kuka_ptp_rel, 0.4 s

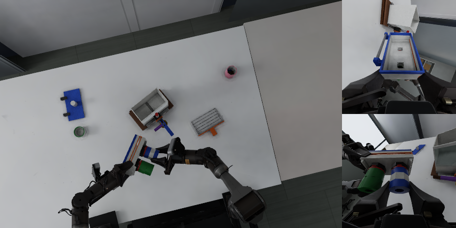R joints 26 91 -40 -75 -51 80, 278 -5 177, 25 90 -35, 73 -41 -55, 45. L joints -4 68 -38 -75 56 -2, 252 107 228, 38 -80 -46, 40 -31 86, 76. Camera 237 -64 1499, 15 -3 -99, -22 -98 0

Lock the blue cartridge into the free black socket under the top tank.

R: PTP_REL {A1 -0.16, A2 0.30, A3 -0.04, A4 -0.07, A5 -0.39, A6 -0.07}
R: GRIP(0.0)
L: PTP_REL {A1 -0.45, A2 -0.28, A3 -0.12, A4 0.47, A5 -0.67, A6 -0.83}
L: GRIP(34.7)
